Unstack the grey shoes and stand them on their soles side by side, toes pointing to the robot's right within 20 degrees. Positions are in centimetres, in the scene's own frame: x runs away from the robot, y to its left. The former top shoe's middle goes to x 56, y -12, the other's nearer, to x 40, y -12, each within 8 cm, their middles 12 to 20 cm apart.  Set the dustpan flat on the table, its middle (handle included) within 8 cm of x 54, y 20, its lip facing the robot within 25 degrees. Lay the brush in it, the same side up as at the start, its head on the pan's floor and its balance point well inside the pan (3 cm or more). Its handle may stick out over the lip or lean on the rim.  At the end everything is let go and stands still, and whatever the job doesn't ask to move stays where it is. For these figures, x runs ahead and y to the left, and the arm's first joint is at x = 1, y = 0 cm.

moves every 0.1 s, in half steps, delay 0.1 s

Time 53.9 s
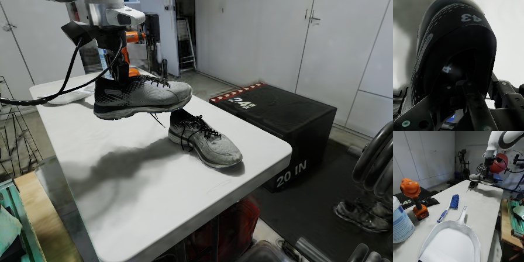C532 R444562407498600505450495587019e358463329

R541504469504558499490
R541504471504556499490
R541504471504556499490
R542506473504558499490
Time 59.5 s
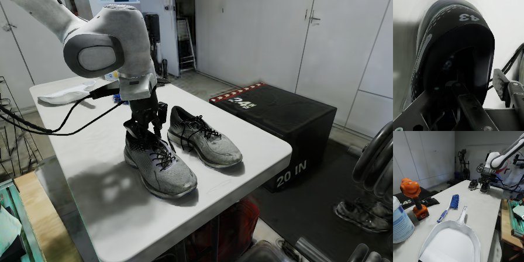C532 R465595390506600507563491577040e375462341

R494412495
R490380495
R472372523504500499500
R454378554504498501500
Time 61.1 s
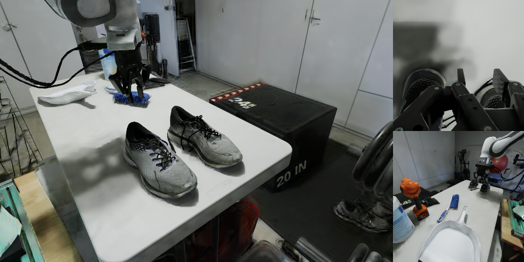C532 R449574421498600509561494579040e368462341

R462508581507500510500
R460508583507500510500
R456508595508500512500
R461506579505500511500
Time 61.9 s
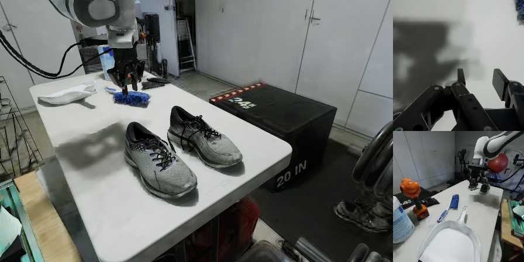C532 R438577443491599511560496580040e376464349

R460506581507500510500
R459506586508500512500
R454508596508500512500
R462506581507500510500
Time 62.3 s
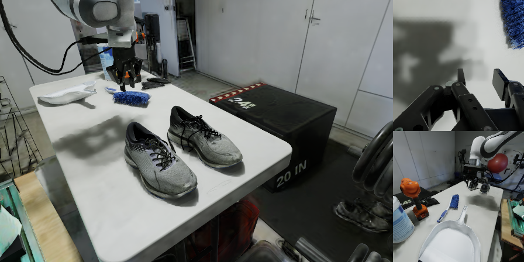C532 R433578454488599513559497581040e380465354

R460508583506500513500
R460506588508500512500
R456506597508500512500
R461504579505500511500
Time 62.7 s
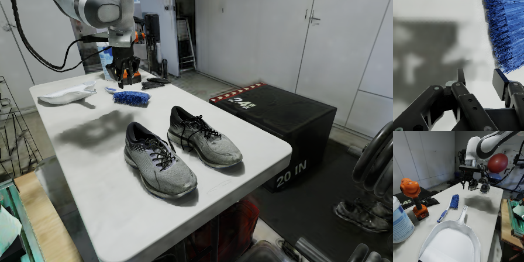C532 R428579465485598514558497581040e384467359

R460506581506500513500
R459506586506498513500
R455506593506498513500
R461504579505498511500
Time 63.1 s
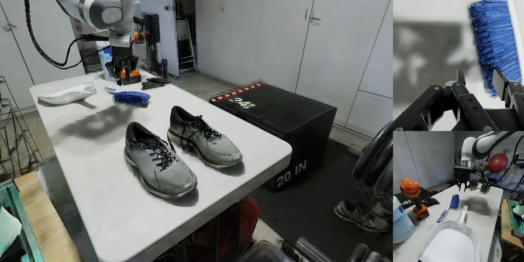C532 R423580474482597515558498582040e388470364

R460506581505500511500
R460506583505500511500
R458504588505498511500
R464502576503498510500
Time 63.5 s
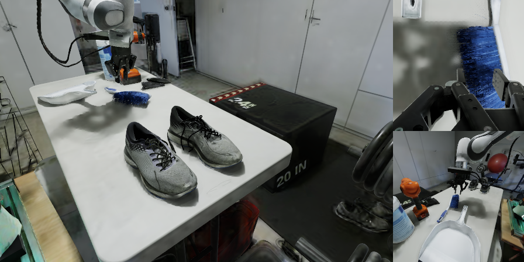C532 R417581486478596517557499582040e392474371

R469502570502498508500
R475502562
R475502556
R477500549
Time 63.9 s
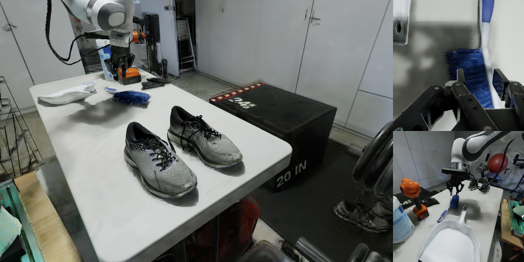C532 R413582495475595517557500582040e394478376

R479500542
R484498536
R487498531
R488498529
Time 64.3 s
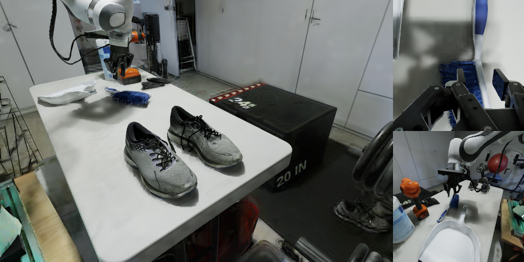C532 R411583499475595517557500582040e395480379

R487498527
R487498525
R487498521503500503500
R490496516
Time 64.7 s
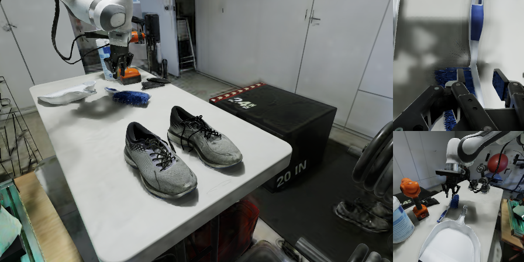C532 R410583502475595518557500582040e395482381

R493496511
R495494510
R492494509
R492494509
R492496507
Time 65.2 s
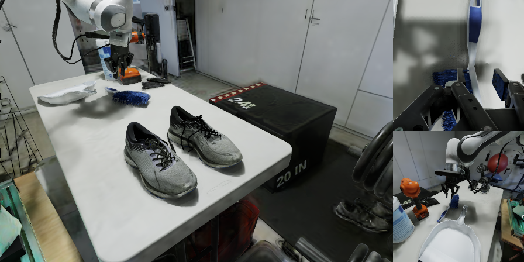C532 R410583503475595518557500582040e395482382

R494496506
R493498504
R495498504
R496500501
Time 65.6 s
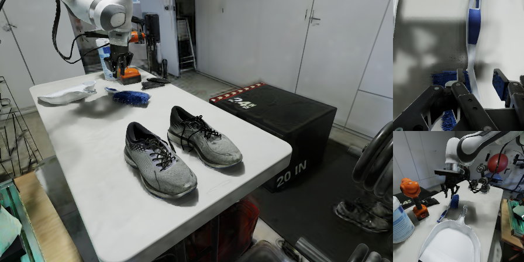C532 R410582503474595518557500582040e395482382

hold
hold
hold
hold
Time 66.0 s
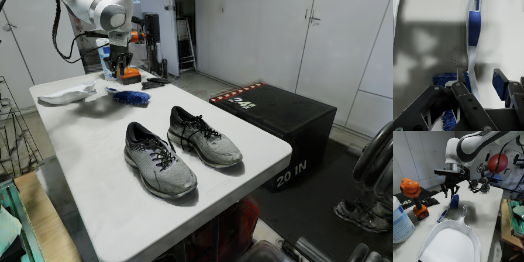C532 R409582503473595519557500582040e395483382

R495526506499500498500
R490552509501502496500
R486576515500504494500
R486586517501504491500
R491582513500504492500
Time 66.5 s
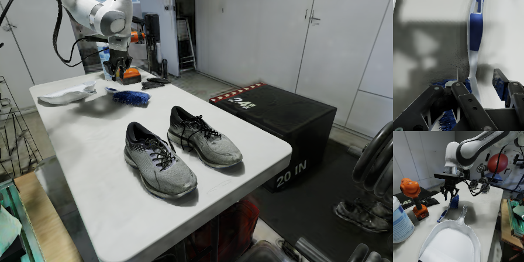C532 R406590505473594519557500582040e396485385

R500556506499504490500
R505542503499504490500
R507532502499502490500
R507530502500502492500
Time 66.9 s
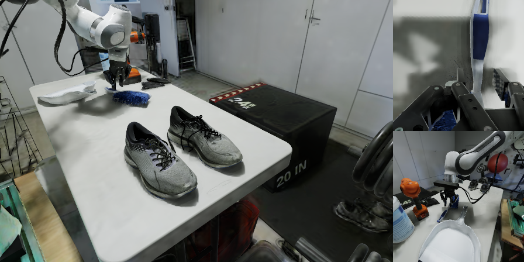C532 R404598507473594519558500582040e397488388

R507530502500502492500
R507530502501502491500
R507528504501502491500
R507526502500502492500
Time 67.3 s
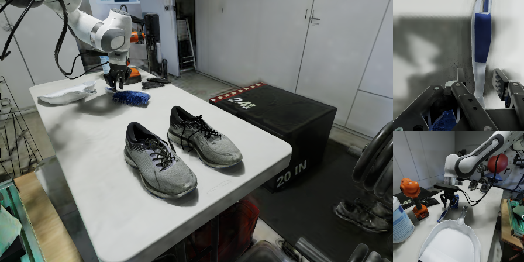C532 R403602508473594519558500581040e397490389

R506524500499502490500
R509520501499502490500
R509514501500502492500
R511510501500502492500
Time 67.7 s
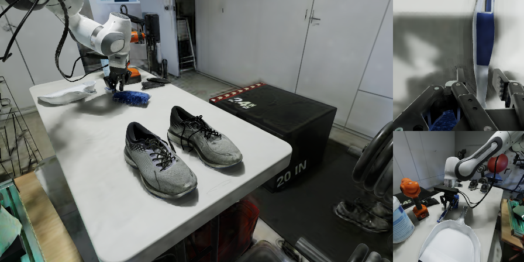C532 R403604508473594519558500581040e397491390

R513506500501502491500
R513504500501502491500
R513504500500500492500
R512506498500500492500
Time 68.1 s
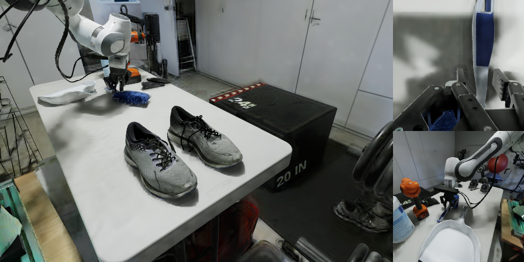C532 R403605508474595519558500581040e397491391

R510504499500500494500
R506504498
R501502498
hold
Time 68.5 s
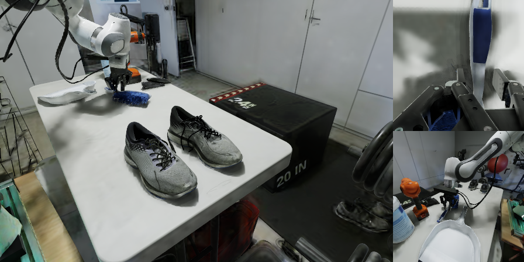C532 R404605508476595519558498581040e397491391

hold
hold
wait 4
R499498498500500500460
R499498498500500500460
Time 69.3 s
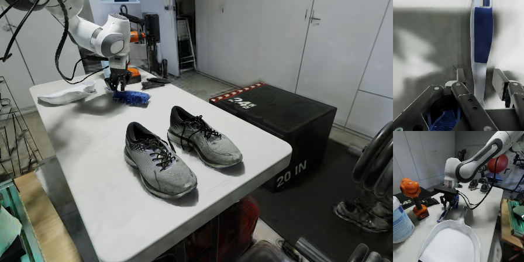C532 R404605508477595519558498581037e397491391

R499498498500500500462
R499498498500500500471
R499496498500500500480
R499498498500500500484
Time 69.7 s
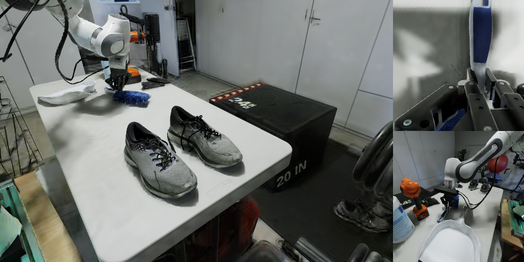C532 R404606508477595519558498581015e397491391

R499498498500500500484
R499498498500500500484
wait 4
R500476500
R498454501
R490424501
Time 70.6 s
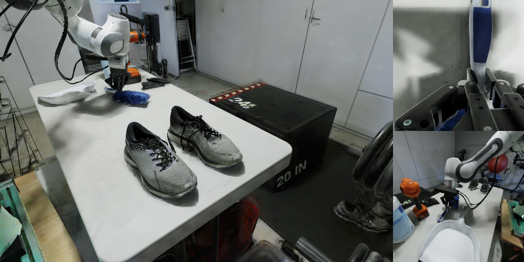C532 R404605508477595520558497581015e396490390

R479402500
R461386497
R448376499
R454410499
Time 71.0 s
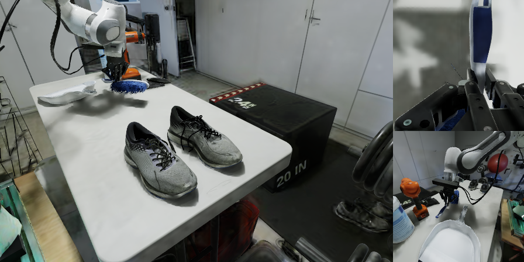C532 R403591509479596521558495581015e393486387

R468448499495500506490
R483482499495500506490
R492502500496500507490
R494506502496500507490
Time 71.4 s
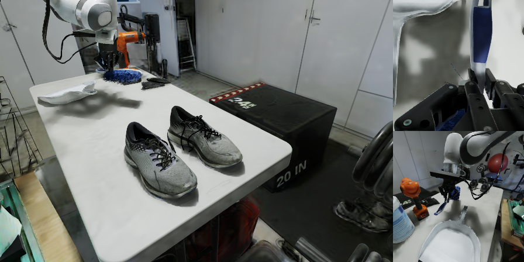C532 R399582508480596520558495581015e390482383

R492506502498500507490
R495504506498500507490
R496502507
R499500509
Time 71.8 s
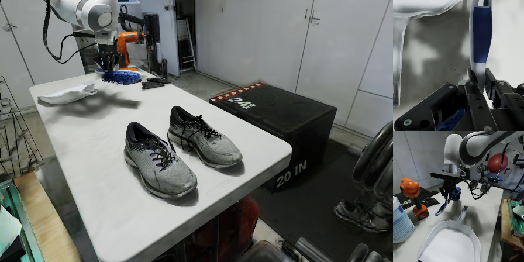C532 R398583507478596519559498581015e390482384

R501498510
R502498508
R501498504
hold
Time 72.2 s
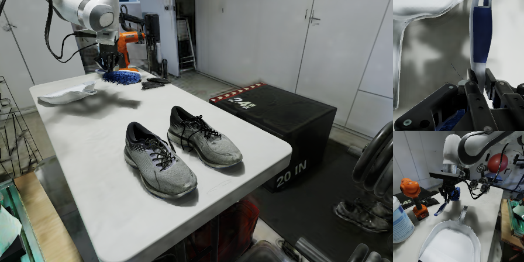C532 R398583509477595519559498581015e390483384

hold
hold
hold
R470500503499498498490
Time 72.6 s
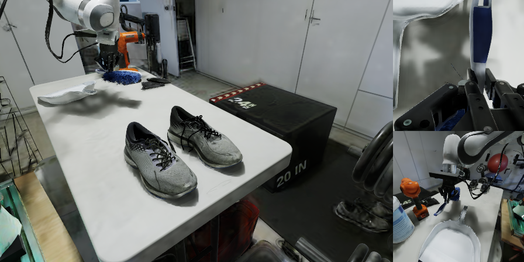C532 R398582509476595519559498581015e390483385

R439500506499496498490
R413502510499492498490
R399504510499488498490
R399506510498488499490
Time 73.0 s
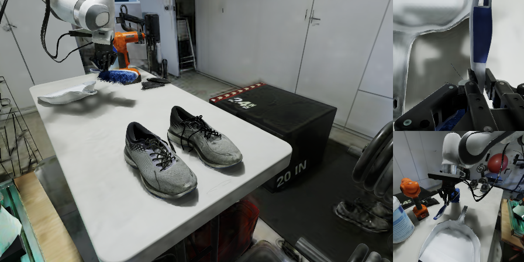C532 R388582510475595518554498584015e388483386

R428506505497494497490
R435506505497494497490
R433506508496492495490
R422506511496488495490
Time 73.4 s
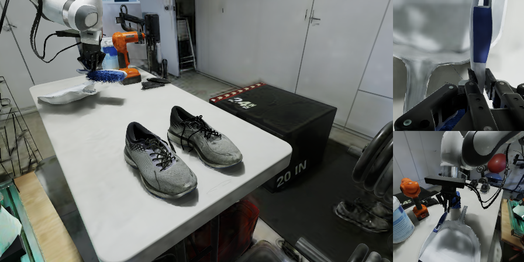C532 R375582511472595516548499588015e385483387

R435506512498490494490
R431506515498490494490
R429506513496490495490
R421506516496488493490
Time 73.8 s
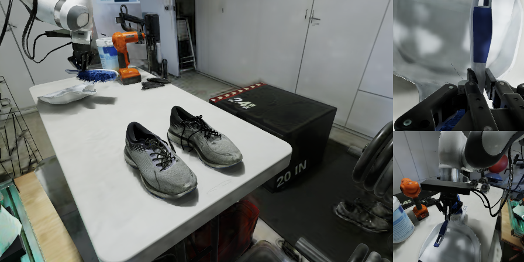C532 R363582512471595513541500591015e382484389

R438506515498492492490
R434506516498492492490
R429506515498490494490
R420506518496488495490
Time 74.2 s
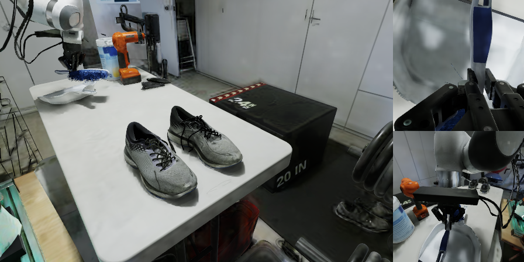C532 R351583513470595510534501594015e379487392

R436506515498492494490
R432508518498492492490
R428508518498490492490
R418506521498488492490
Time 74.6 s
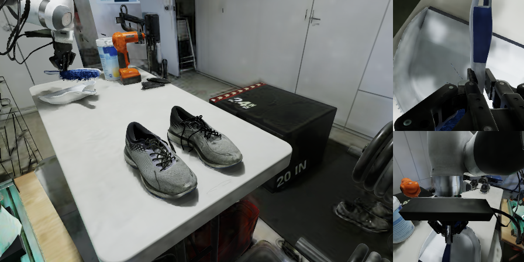C532 R340583515469595507526502596015e376489395

R432506518498492494490
R431508521498492494490
R429510520498492494490
R419510523498490492490
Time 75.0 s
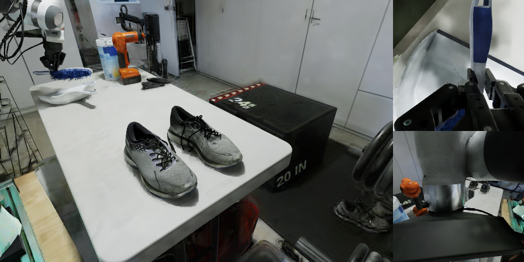C532 R328583516468595504519503598015e372493399

R433510520500492492490
R437528521500494492490
R444548521500494494490
R446562521500494494490
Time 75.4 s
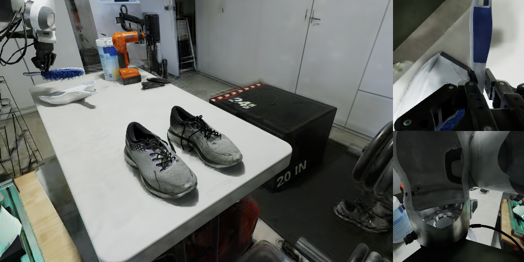C532 R317585517468595501512503599015e368499403

R460554519500496494490
R476556518500498494490
R490550516502502493490
R500548515504502493490
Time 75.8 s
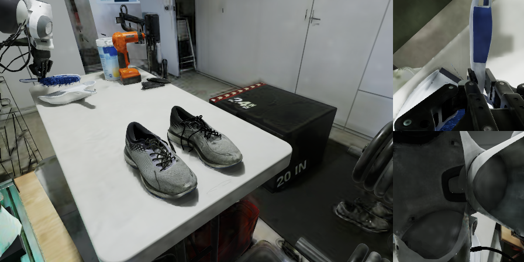C532 R311594517468595498509505599015e366504406

R503544516504502493490
R501538516506502492490
R501532516506502492490
R499528517508502491490
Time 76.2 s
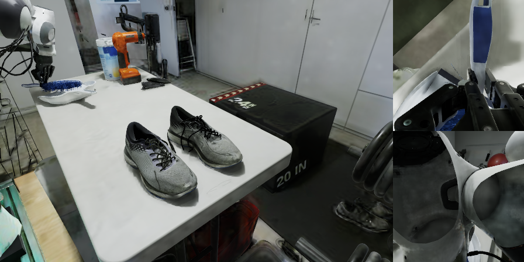C532 R311599517468595497510507599015e366507408

R499526517508502491490
R499526517508502491490
R500526515508502491490
R501522516508502493490
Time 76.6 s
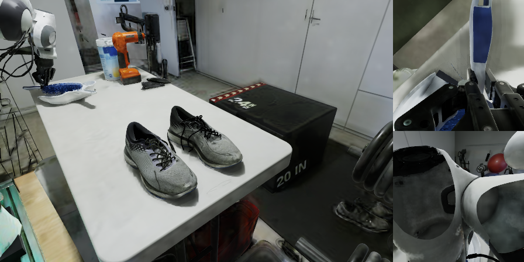C532 R311602517468595497510507599015e366508408

R500516515508500493490
R502512514508500491490
R502508512508500491490
R502508512508500491490
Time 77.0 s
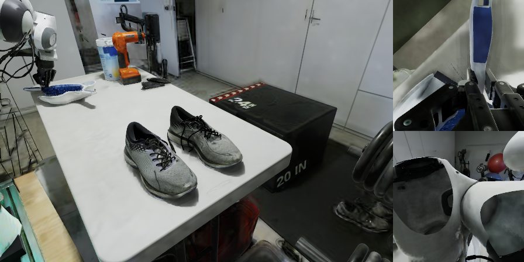C532 R311603518468595497510507599015e365509409

R502506512508500491490
R500506508505502494490
R499504504
R501504502
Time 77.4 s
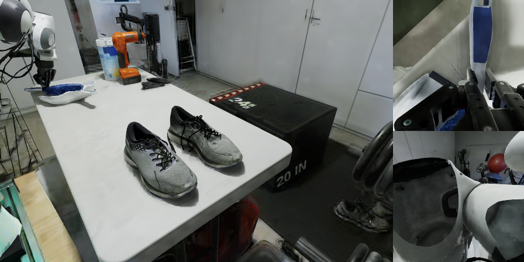C532 R311604519471596500509503600015e364509409

hold
hold
hold
hold
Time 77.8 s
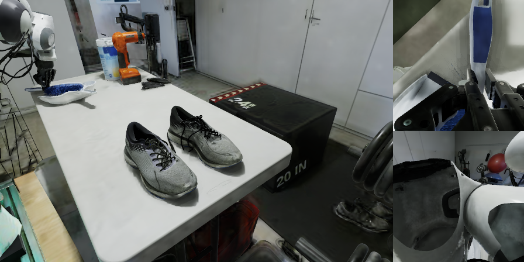C532 R311604520471596500511503599015e364509409

hold
R501502498500500500526
R501502498500498500526
R501502498500498500526
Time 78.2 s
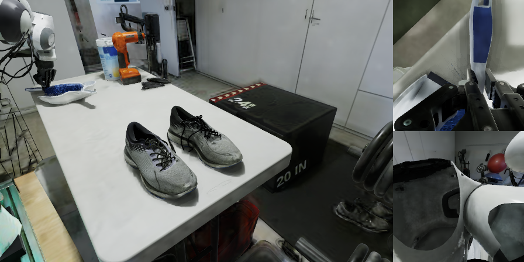C532 R311604520471596500511503599023e364509409

R499500498500498500518
R499500498500500500510
hold
hold
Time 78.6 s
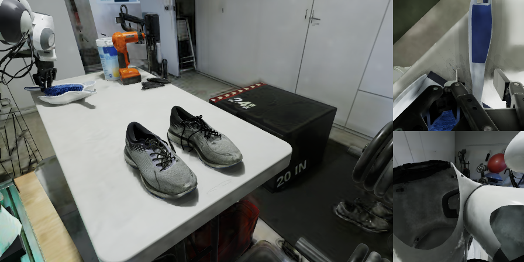C532 R311604520471596500511503599041e364509409

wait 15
R506476498
R512454498
R529422493502496499500
R545398484502492499500
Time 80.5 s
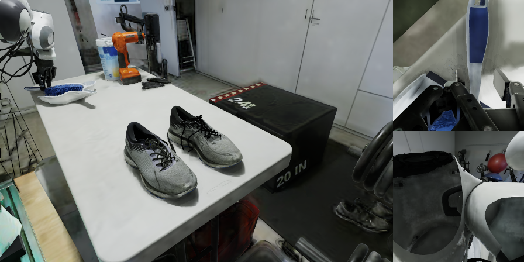C532 R312600521471596502511501599041e365506407

R564406464508480498500
R574422446513468496500
R556454443510470497500
R555476435514468498500
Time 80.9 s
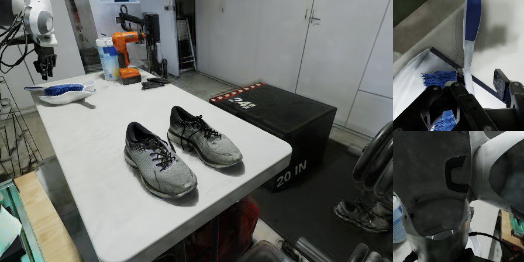C532 R321587518474596506501494600041e368497401

R556490431518462497500
R543498441515470500500
R549496435516468499500
R555492433520462498500
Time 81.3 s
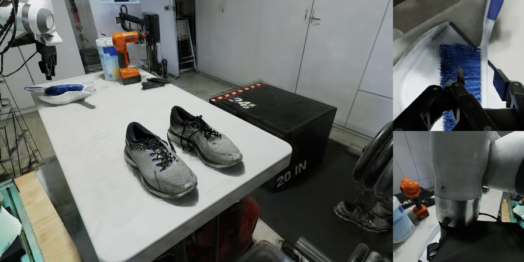C532 R329586511476597510486487598041e372487393

R542492445516470499500
R548488439518468499500
R552486438522462497500
R539488449518468499500
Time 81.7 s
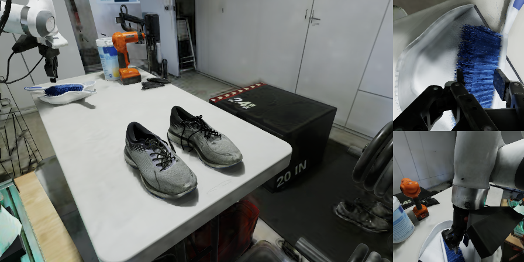C532 R337586504476596515470478593041e375480385

R548486444518468499500
R551484443522464497500
R539486455518470499500
R544484451520468498500
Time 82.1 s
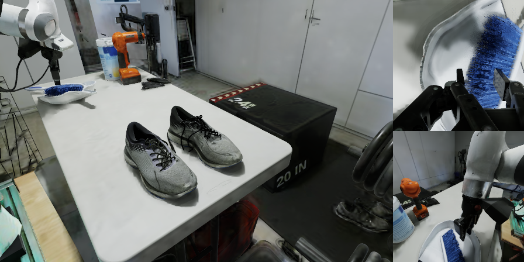C532 R345586496476595520456471585041e376474377

R542484454522466497500
R536482460520468498500
R537482464516474497500
R529482470514480498500
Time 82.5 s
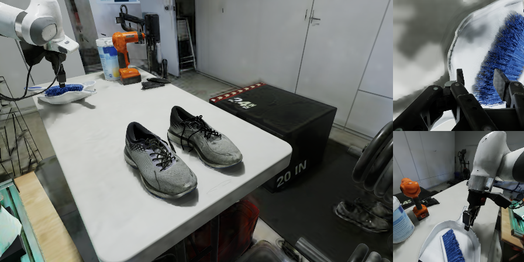C532 R352586489474593525445465576041e376470370

R522482477512482498500
R516482483510484499500
R509482489511486501500
R507480496509488501500
